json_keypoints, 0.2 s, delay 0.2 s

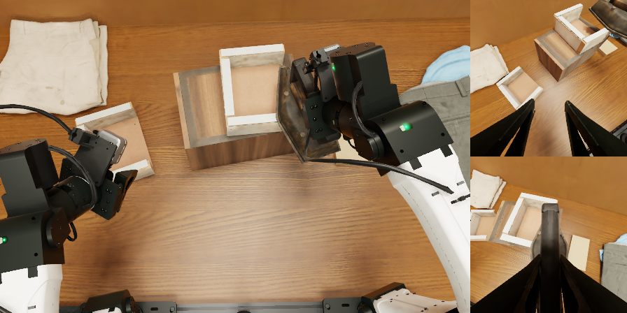R 352 -119 293, 59 20 -78, 32 -95 0, 26. L 249 221 259, 61 -35 -71, -50 -87 0, 46. Camera 27 23 907, 35 0 -94, -2 -100 -1
{"right": {"points": [280.9, -143.3, 387.0, 344.7, -97.1, 293.5, 359.5, -141.1, 293.4]}, "left": {"points": [175.8, 263.2, 343.9, 232.5, 192.2, 258.9, 265.4, 249.6, 258.6]}}

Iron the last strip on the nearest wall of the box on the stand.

{"right": {"points": [280.5, -145.8, 388.6, 349.3, -115.3, 294.6, 355.3, -134.3, 295.0]}, "left": {"points": [175.8, 263.2, 343.8, 232.5, 192.3, 258.7, 265.3, 249.5, 258.4]}}
